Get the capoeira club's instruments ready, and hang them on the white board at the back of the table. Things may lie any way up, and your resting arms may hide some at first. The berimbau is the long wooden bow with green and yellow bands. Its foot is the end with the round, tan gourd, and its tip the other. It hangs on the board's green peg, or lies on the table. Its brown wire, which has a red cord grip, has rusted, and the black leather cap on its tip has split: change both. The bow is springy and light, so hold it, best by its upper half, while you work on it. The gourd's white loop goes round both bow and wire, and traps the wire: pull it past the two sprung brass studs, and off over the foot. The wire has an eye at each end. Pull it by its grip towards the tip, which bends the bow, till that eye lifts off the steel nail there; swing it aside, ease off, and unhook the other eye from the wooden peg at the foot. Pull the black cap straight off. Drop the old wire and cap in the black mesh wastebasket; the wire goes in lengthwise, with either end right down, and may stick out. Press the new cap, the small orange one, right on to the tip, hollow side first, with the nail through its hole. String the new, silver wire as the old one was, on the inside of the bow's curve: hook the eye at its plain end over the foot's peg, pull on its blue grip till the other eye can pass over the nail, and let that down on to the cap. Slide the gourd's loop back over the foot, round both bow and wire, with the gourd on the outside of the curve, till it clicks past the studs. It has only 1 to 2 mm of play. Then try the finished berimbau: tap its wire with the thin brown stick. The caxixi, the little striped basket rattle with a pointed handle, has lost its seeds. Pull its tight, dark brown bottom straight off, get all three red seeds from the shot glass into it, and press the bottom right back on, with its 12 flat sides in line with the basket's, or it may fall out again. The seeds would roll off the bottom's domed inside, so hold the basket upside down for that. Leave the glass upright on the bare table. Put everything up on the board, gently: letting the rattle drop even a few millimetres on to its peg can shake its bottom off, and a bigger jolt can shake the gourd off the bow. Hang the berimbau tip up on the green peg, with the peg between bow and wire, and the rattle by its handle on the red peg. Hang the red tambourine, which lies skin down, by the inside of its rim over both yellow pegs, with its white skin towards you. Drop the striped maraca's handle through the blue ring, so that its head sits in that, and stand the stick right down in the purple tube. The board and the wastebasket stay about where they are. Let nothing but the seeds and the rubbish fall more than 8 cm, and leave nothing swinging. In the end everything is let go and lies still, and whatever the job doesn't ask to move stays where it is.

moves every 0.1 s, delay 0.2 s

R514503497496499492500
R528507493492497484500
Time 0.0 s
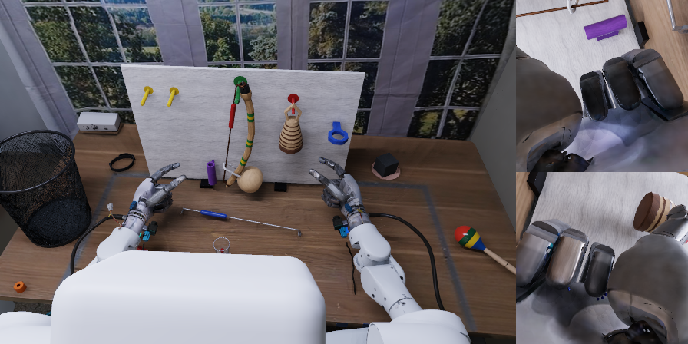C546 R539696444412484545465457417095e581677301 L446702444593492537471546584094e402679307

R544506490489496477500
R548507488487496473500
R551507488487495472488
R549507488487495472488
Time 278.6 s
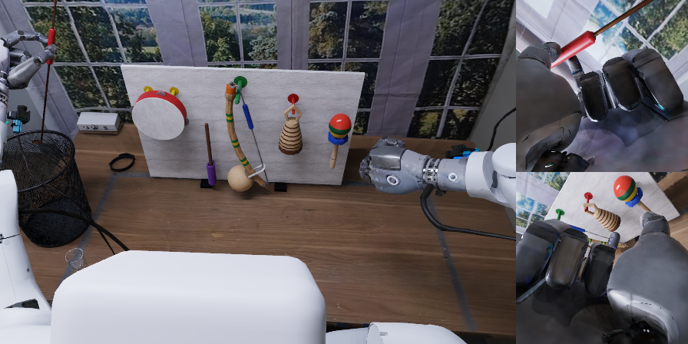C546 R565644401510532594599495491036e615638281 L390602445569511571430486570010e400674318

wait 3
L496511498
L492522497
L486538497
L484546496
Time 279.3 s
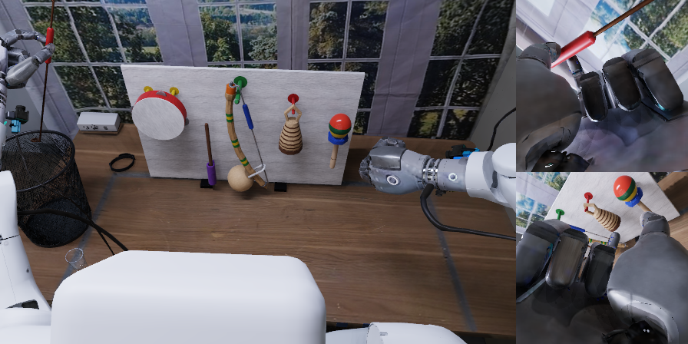C546 R565644401510532594599495491036e615638281 L389604444569511571430484570010e400675316

L482549496
L482550496
L482549495
L482549495
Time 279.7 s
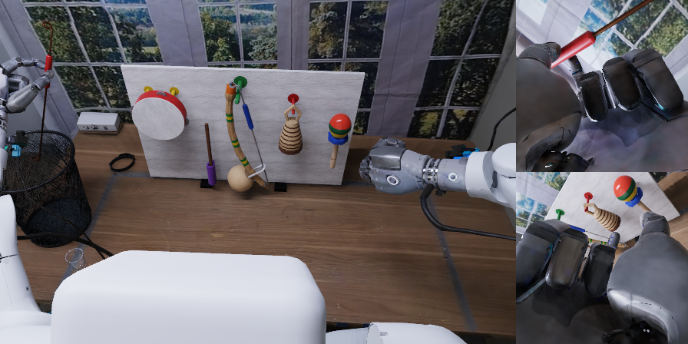C546 R565644401510532594599495491036e615638281 L383618442569511571430484570010e401677311

L483545495
L485541496
L489531497
L492524498
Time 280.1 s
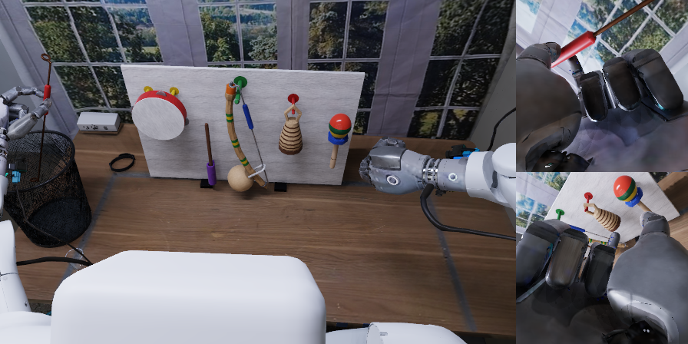C546 R565644401510532594599495491036e615638281 L377635440569511571430485570010e401679307

L495513499
L498506499
L499502499499500500540
L500501500499500500540
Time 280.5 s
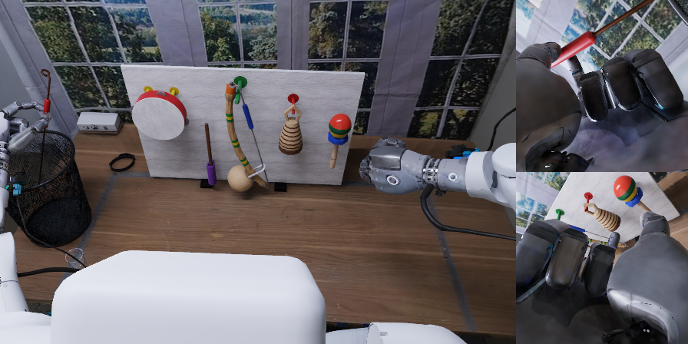C546 R565644401510532594599495491036e615638281 L374642440569511571430486570010e401679306

L500502500499500500538
L500502500499500501519
L500502500499500501507
L501502500
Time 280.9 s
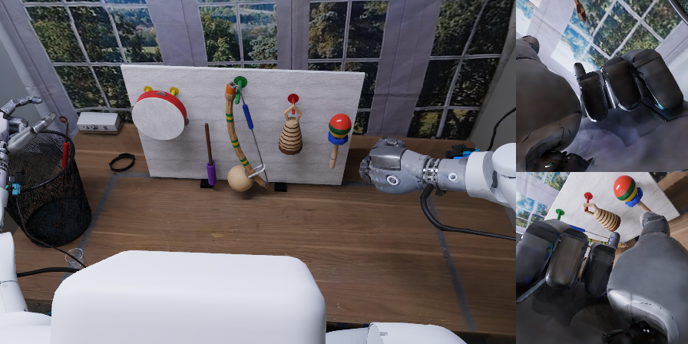C546 R565644401510532594599495491036e615638281 L374642439569511571430486570058e401679306

L501503500
L501503500
L500504500
L500503500
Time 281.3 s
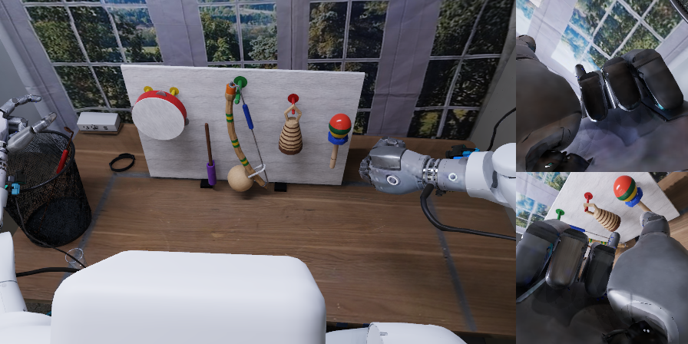C546 R565644401510532594599495491036e615638281 L374642439569511571430485570059e400679306

L500503500
L501503500
L500503500
L500503500
L500503500
L501503500
L501503500
L500503500
L500503500
L500503500
L501502500
L503492496
L505481491
L511472482
L515471476
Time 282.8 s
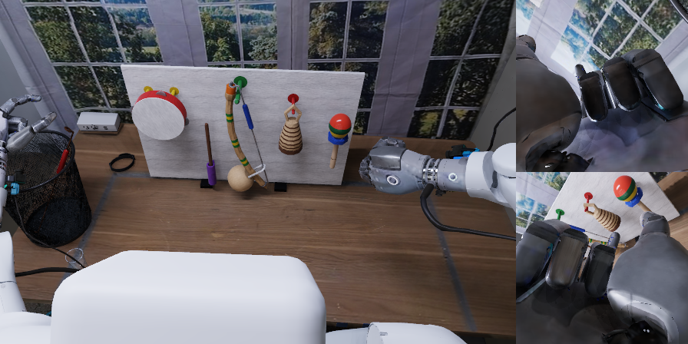C546 R565644401510532594599495491036e615638281 L375638438569512571430486570059e401680303

L522481470
L527490466
L528496467
L525497469
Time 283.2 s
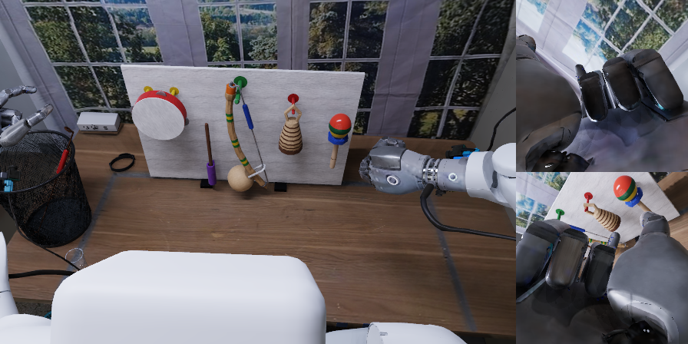C546 R565644401510532594599495491036e615638281 L382629427569512571430485570059e403682295

L519498476
L514499483
L507501491
L502502497
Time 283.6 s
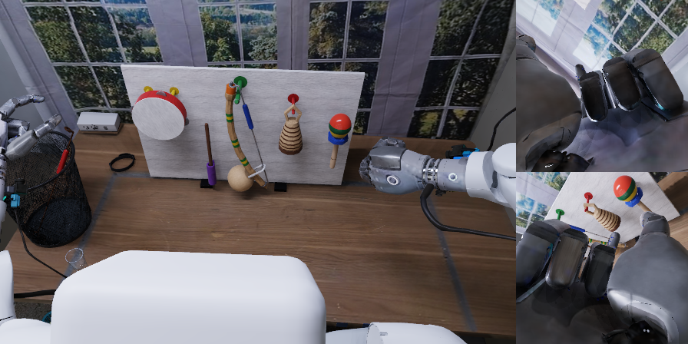C546 R565644401510532594599495491036e615638281 L390627417569512571430485570059e406684285

L499502500
hold
hold
hold
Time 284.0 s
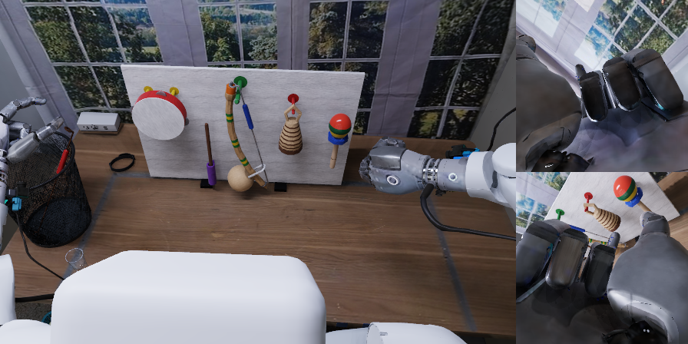C546 R565644401510532594599495491036e615638281 L391627416569512571430485570059e407685284

hold
hold
hold
hold
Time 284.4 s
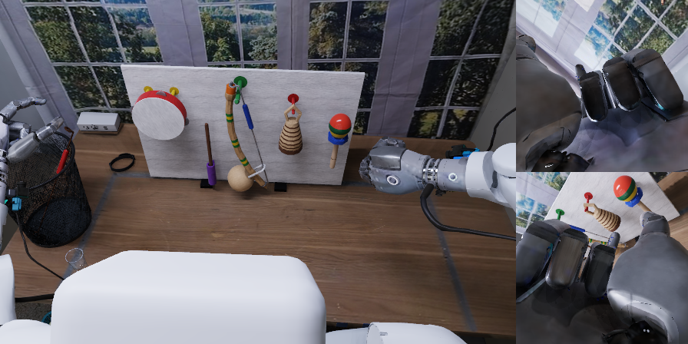C546 R565644401510532594599495491036e615638281 L391627416569512571430486570059e407685283

hold
hold
hold
hold
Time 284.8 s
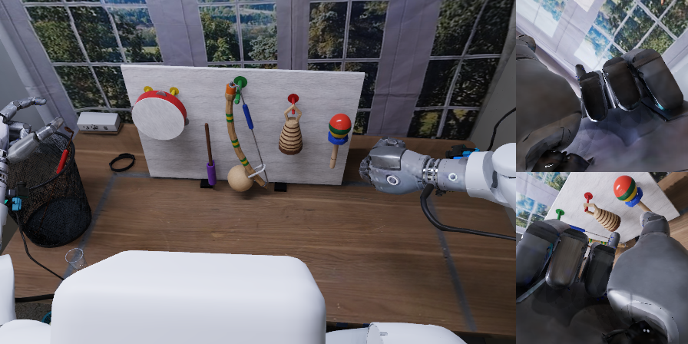C546 R565644401510532594599495491036e615638281 L391627416569512571430486570059e407685283

hold
hold
hold
hold
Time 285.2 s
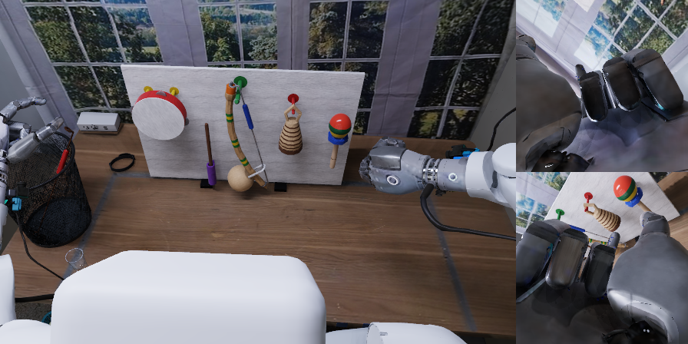C546 R565644401510532594599495491036e615638281 L391627416569512571430486570059e407685283

done
